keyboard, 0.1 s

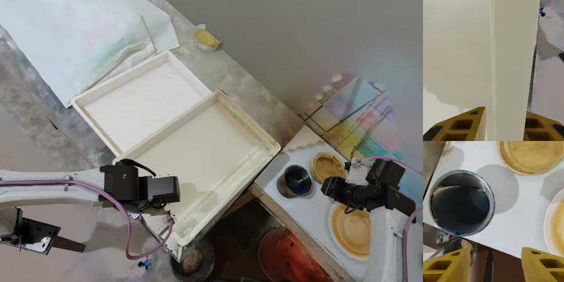R 548 682 218, 13 91 38, 94 0 -33, 42. L -17 731 165, 19 97 15, -69 24 -69, 17. Camera 884, 19 87 45, 98 -22 0

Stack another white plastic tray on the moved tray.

L> a4 r15 w3 e1 x17
